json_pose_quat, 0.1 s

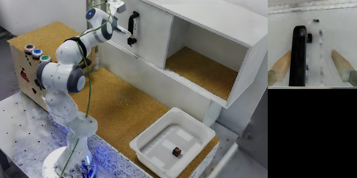R 554 168 385, 79 -9 -61, 11 99 0, 80. Camera -619 -875 1287, 59 48 -65, 67 -74 7
{"arm": {"position": [0.554, 0.168, 0.385], "rotation": [0.440, 0.051, 0.896, -0.024], "gripper": 0.080}}

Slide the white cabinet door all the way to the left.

{"arm": {"position": [0.555, 0.193, 0.393], "rotation": [0.438, 0.052, 0.897, -0.026]}}
